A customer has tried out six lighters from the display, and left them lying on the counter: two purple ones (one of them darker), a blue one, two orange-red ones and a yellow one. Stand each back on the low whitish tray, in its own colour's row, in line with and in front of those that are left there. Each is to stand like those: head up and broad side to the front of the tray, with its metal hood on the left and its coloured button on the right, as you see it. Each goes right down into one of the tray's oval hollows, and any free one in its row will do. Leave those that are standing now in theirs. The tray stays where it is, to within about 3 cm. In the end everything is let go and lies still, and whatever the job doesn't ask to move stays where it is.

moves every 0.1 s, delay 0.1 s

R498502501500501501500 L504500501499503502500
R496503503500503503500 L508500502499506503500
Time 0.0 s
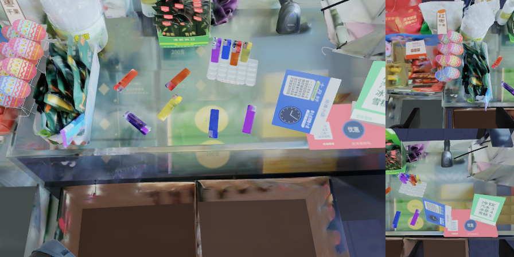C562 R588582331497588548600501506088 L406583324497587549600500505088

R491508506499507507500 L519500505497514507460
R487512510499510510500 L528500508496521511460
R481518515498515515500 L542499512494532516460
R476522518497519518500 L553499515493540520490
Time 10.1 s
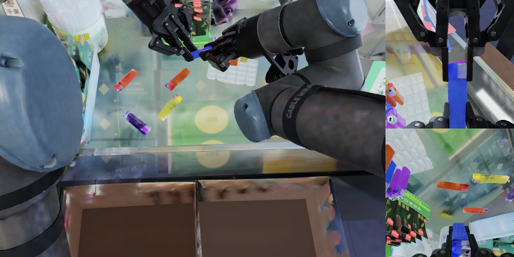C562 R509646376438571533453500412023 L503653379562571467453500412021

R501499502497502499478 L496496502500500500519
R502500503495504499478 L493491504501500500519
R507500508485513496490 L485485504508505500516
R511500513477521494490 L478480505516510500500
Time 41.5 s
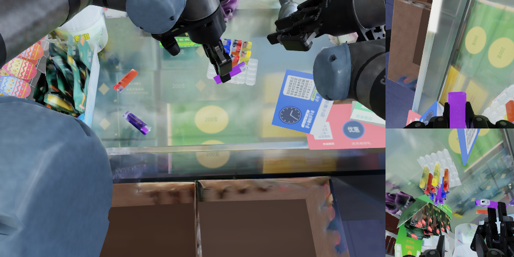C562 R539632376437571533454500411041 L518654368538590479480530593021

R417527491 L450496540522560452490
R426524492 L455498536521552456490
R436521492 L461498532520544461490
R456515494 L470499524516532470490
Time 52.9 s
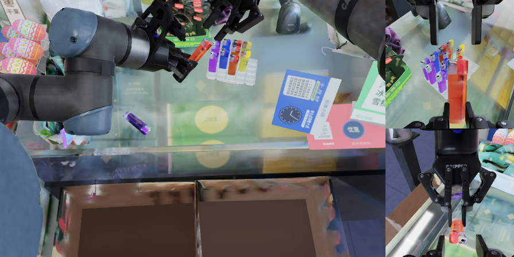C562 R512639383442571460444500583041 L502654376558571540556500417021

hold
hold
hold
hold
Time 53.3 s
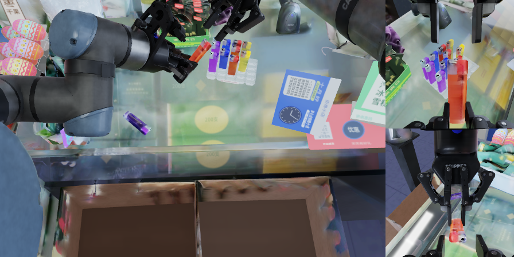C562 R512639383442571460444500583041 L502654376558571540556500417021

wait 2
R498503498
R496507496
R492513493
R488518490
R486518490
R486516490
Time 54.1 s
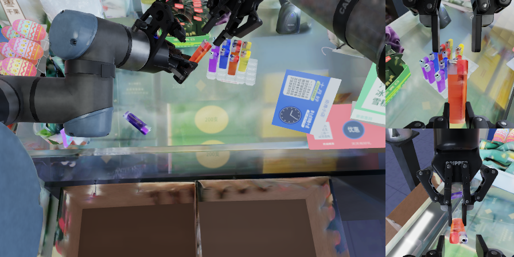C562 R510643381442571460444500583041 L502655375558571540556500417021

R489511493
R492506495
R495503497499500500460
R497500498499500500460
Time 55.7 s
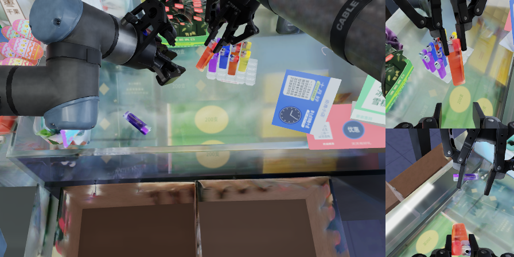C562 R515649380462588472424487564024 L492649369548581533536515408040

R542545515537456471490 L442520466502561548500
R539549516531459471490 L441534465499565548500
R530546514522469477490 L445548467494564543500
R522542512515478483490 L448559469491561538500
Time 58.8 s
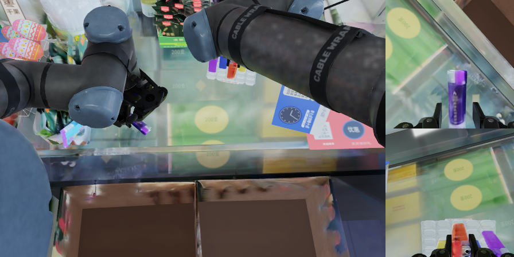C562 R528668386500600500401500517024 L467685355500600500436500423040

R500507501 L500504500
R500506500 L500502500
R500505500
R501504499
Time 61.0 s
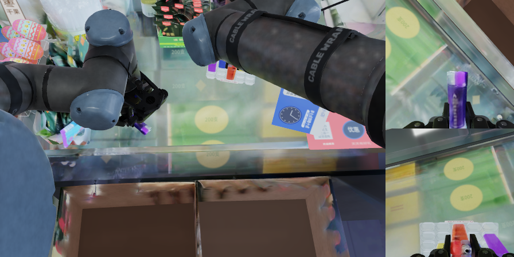C562 R528671386500600500401500517035 L467686354500600499436499423022

R496457499496507505500 L516446511505484491490
R490438498490516512500 L531430519508470483490
R486425497485523518500 L543420526510459477490
R480421496478532523500 L555419533509448468490
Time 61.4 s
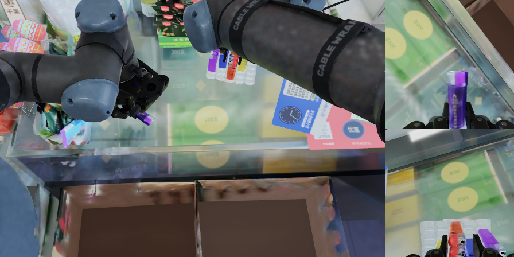C562 R526661386494600495403496525034 L471673357509600505450509414022

R476420495473538526500 L564422538507440461490
R473435495467541527507 L569438541503437455490
R472450495462542527507 L571453542499436450490
R473468495461539524507 L567470539495442450490
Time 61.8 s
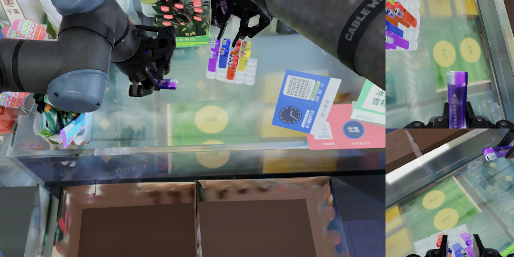C562 R519644384469593478418486555034 L487656367533592522503523403021

R475480496460535521507 L563482535492448451490
R480488498467528516500 L550490527492461460490
R485493499473521512500 L539495520492471468490
R491496500482514508500 L525497512495482479490
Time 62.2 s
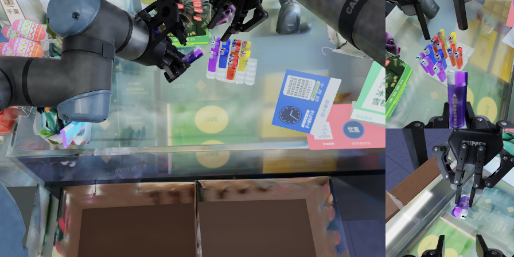C562 R514639383447577463438495578041 L500652376554576537548508413021

R495498500489508505500 L516499507496490487490
R498499500494504503500 L509500503498495493490
R500499500497502501500 L505500501499497496490
L503501500
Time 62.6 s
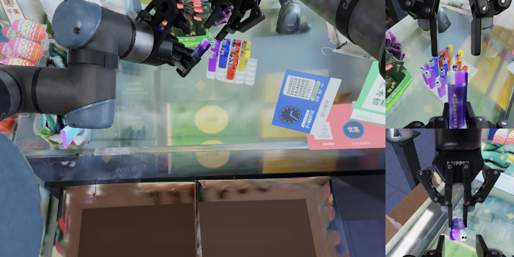C562 R512639383442571460443499582041 L504651377558571539556500417021

hold
hold
hold
hold
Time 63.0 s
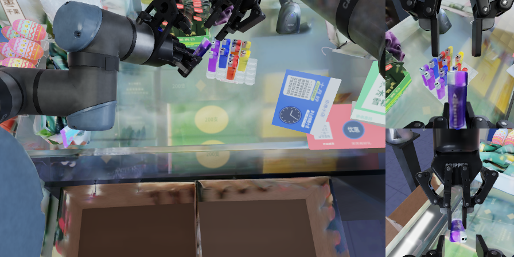C562 R512638383442571460444500583041 L504652377559570540557500418021

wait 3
R498504498
R496508496
R491514493
R487519490
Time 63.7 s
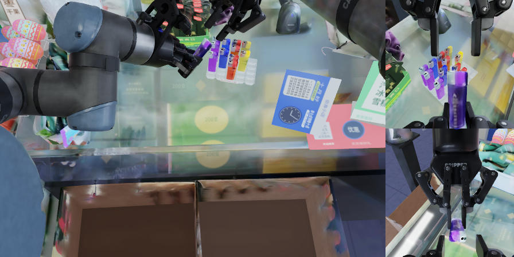C562 R512639383442571460444500583041 L505652377559570540556500417021

R486518489
R486517489
R489512492 L499498501
R492507494 L499498501
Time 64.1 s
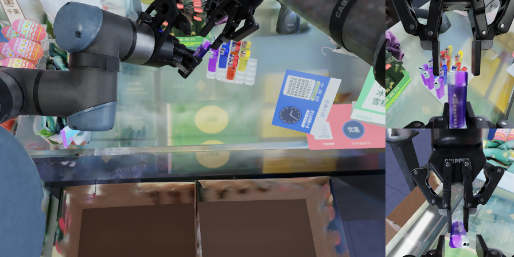C562 R509644380442571460444501583041 L505652377559571540556500417021

R495503497500499500460
R497500498500499500460 L500499501
R498499499500499500460
hold
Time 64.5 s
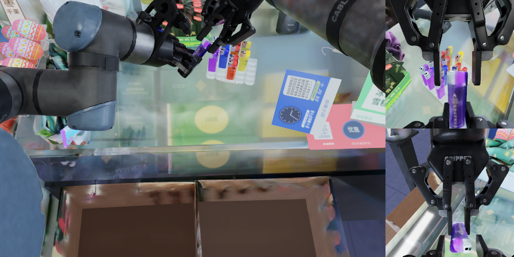C562 R508645379442571460444501583028 L504651377559571540556500417021

R499499499500500500472 L500500500500500500519
R499500499500500500477 L500501500500500500519
R500500500503498499477 L496496497500500500519
R500500501506496498477 L492492495500500500519
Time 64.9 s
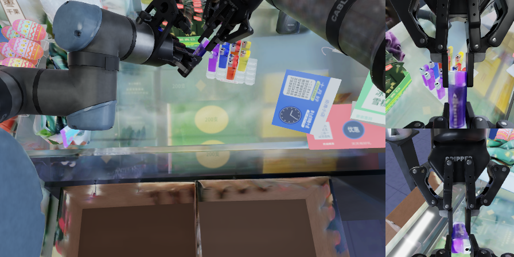C562 R508645379442571460443500582024 L504651377559571540556500417024

R503501503515489494490 L479481489499500502516
R507501506524483490490 L468473483497501504500
R510508509533473484490 L456468481495501507500
R512516512540465479490 L448466480494500509500
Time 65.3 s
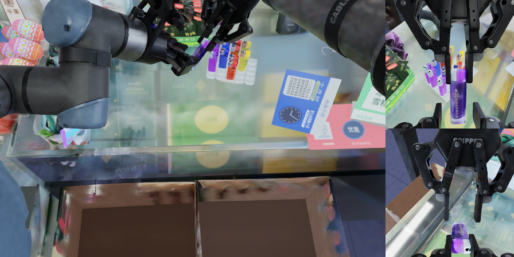C562 R509646380450579464435493576024 L499646375557572539556500417040

R513528515542459475490 L441466480492500511540
R514538517542455472490 L436465480491500513540
R514545518536457472490 L434465481491500514540
R513549519531459472490 L433465480491500514540
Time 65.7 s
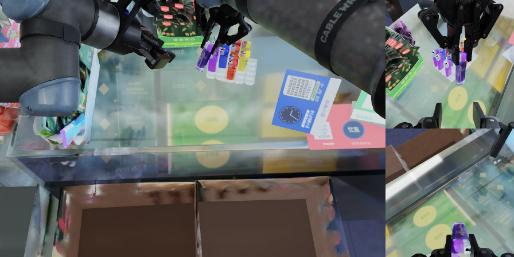C562 R512654383478596483411488545024 L485638370550580534556500417053

R511545516522469478490 L438468482491500513535
R508541514515478484490 L443470483492500512519
R506531509509487490490 L456477487493500510507
R504522506505493494490 L467483490495500508508
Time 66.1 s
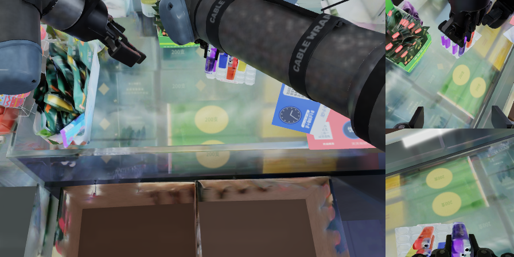C562 R514664387497600498402498520024 L470630366541587528556500417085

R502513503503497497490 L479489493497500505500
R502508501 L488494496498500503500
R501504501 L494497497
R501503500 L497499499
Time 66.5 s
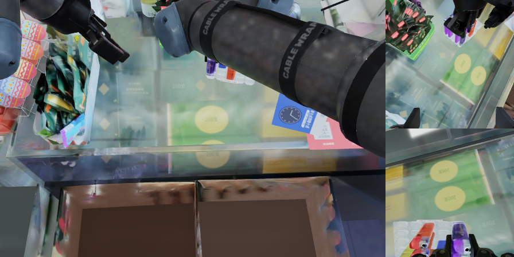C562 R514667388500600500401500517024 L466628365538589526556500417088

R501502500
hold
hold
hold
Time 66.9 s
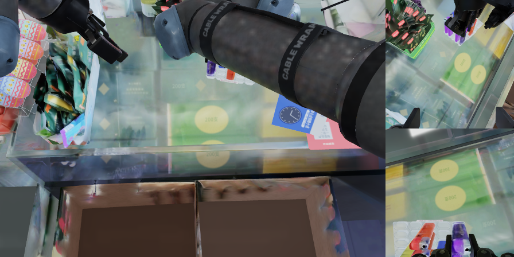C562 R514667388500600500401500517024 L465628365537589526556500417088

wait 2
R500499501
hold
R501500502
R501501503499501500490
R501502504
R501504504
R501505504
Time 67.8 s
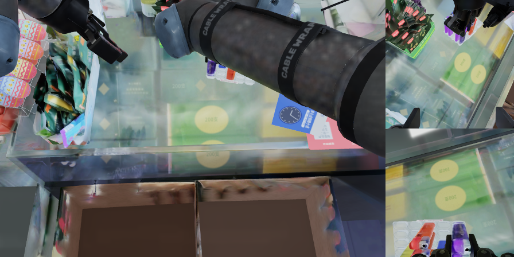C562 R515668388500600500402500518024 L465628365537589526556500417088

R501506503
R501506503
R500505503
R500504502
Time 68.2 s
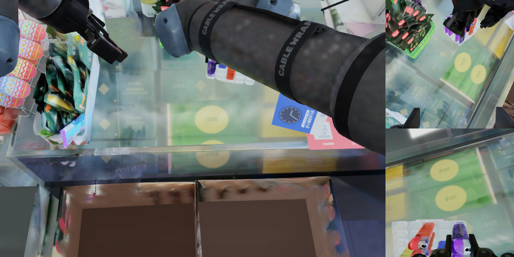C562 R515669389500600499402500518024 L465628365537589526556500417088

R500504501
R500503501
hold
hold
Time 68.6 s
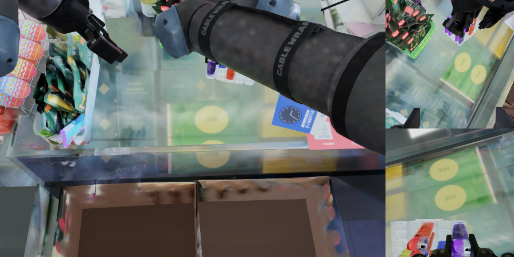C562 R515670389500600499402500518024 L465628365537589526556500417088

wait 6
R500500500
R500501500
R500502500
R500503500
R500503500500500500514
R500502500500500500510
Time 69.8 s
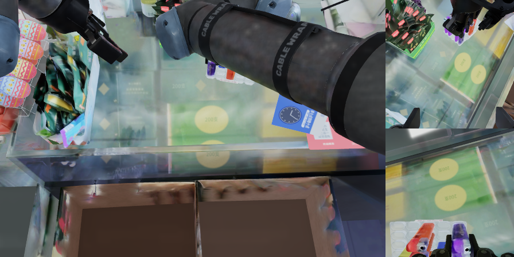C562 R515671389500600500402500518024 L465628365537589526556500417088

R500497500500500500510
R500491500500500500510
R502473500500500500507
R504456500
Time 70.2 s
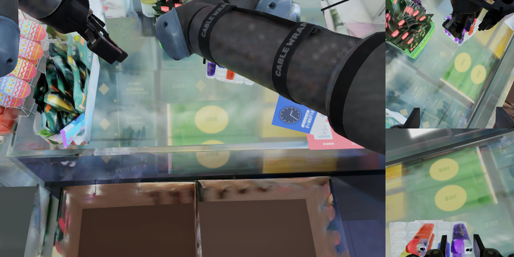C562 R515671389500600499402500518034 L465628365537589526556500417088

R518435501500500500540
R532422501500500500540
R549418500500500500540
R561417500501500500540
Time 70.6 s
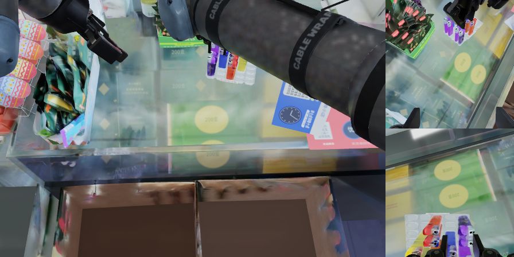C562 R520656389500600499402501518046 L465628365537589526556500417088

R564432500501500500540
R563446499501500500528
R548464499500500501514
R534478499500500501515
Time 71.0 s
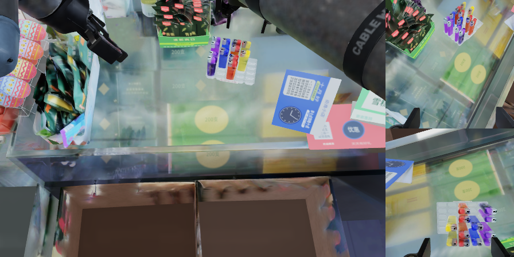C562 R535641389501600499402501518083 L465628365537589526556500417088

R520487500500500501505
R510492500
R505495500
R502496500
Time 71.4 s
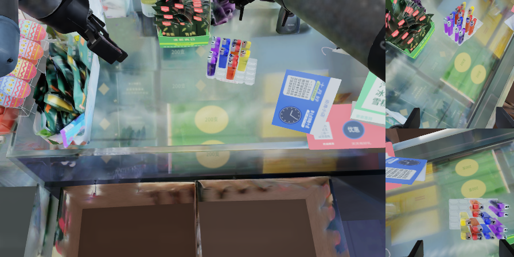C562 R540638389500600499402500518088 L465628365537589526556500417088

R501496500
R500497500
R500498500
hold
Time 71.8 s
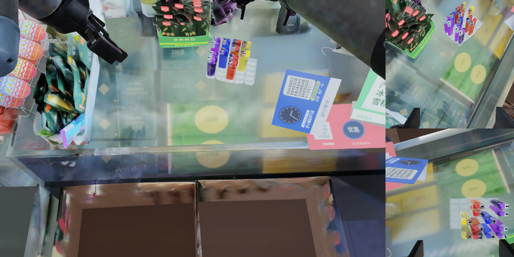C562 R540638389500600499402500518088 L465628365537589526556500417088

hold
hold
hold
hold
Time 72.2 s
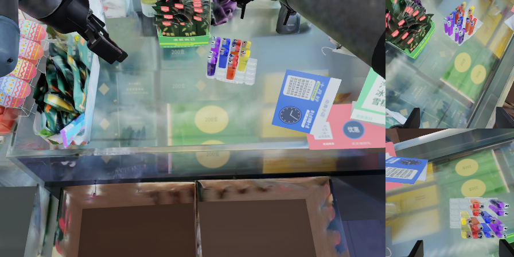C562 R540637389500600499402500518088 L465628365537589526556500417088

hold
hold
hold
hold
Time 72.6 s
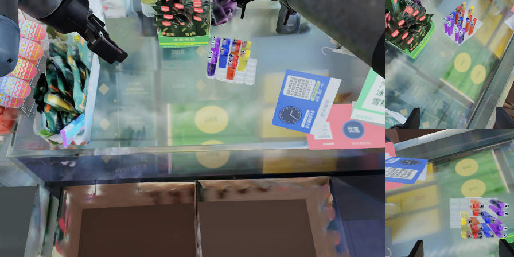C562 R540637389500600499402500518088 L465628365537589526556500417088

hold
hold
hold
hold
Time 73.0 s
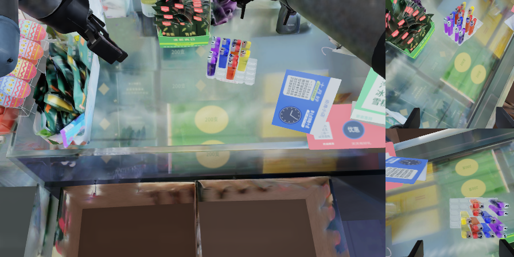C562 R540637390500600499402500518088 L465628365537589526556500417088

done
